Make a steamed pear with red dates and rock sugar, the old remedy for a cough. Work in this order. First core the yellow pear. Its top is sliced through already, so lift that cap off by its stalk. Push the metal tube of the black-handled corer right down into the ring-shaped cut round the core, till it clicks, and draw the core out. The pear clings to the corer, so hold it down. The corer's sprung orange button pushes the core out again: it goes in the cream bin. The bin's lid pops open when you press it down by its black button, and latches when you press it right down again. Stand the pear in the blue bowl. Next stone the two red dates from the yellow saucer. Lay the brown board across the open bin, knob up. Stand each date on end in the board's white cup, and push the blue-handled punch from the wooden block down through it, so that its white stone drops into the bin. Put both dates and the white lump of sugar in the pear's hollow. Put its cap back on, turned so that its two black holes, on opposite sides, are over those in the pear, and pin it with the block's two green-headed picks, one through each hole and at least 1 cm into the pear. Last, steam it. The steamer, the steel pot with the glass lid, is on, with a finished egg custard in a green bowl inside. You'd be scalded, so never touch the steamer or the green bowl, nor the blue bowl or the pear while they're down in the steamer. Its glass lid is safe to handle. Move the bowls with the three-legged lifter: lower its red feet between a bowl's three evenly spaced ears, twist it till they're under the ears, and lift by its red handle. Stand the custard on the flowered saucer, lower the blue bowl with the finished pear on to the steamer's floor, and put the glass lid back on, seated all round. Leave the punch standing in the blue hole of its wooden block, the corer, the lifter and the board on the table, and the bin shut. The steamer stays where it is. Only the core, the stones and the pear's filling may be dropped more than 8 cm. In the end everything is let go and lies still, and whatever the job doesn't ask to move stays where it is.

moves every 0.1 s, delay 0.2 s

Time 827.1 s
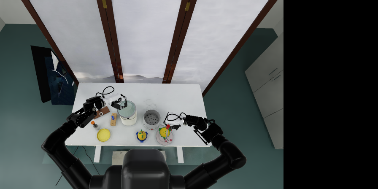C560 R548759335472588460418500557021e599675277 L476735365578558477528501596021e401682290

R500512498
R500504499
hold
hold
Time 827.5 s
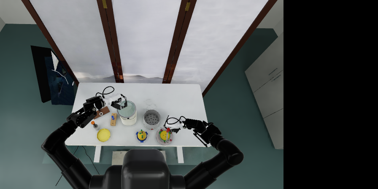C560 R549767333472587459418501557021e600678280 L476735365578558477528501596021e401682290

R500504500501501501490
R501509500
R501512498
R500512498
R499509499
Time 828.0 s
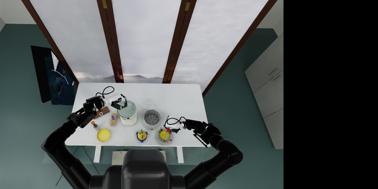C560 R549769333471587460418499557021e600679281 L476735365578558477528501596021e401682290

R498508500
R499505500
R500502499
R500500500500505500490
